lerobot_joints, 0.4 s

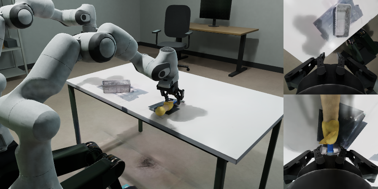R joints 10 45 -11 -83 18 143 111, 791 -218 29, 29 7 -96, -25 97 0, 60. L joints 18 26 -9 -81 0 102 5, 658 359 198, -9 -9 -99, -64 -76 12, 44. Camera -228 -992 608, 65 65 -39, 71 -71 -1
{"right_j1.pos": 10.0, "right_j2.pos": 45.0, "right_j3.pos": -10.6, "right_j4.pos": -82.9, "right_j5.pos": 18.2, "right_j6.pos": 143.1, "right_j7.pos": 111.1, "right_grip.pos": 70, "left_j1.pos": 17.8, "left_j2.pos": 26.3, "left_j3.pos": -9.0, "left_j4.pos": -81.2, "left_j5.pos": -0.4, "left_j6.pos": 101.6, "left_j7.pos": 4.9, "left_grip.pos": 52}

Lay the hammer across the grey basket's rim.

{"right_j1.pos": 10.2, "right_j2.pos": 44.6, "right_j3.pos": -10.7, "right_j4.pos": -83.4, "right_j5.pos": 18.1, "right_j6.pos": 143.1, "right_j7.pos": 111.1, "right_grip.pos": 70, "left_j1.pos": 17.7, "left_j2.pos": 26.0, "left_j3.pos": -8.7, "left_j4.pos": -81.8, "left_j5.pos": -1.0, "left_j6.pos": 102.0, "left_j7.pos": 5.0, "left_grip.pos": 53}
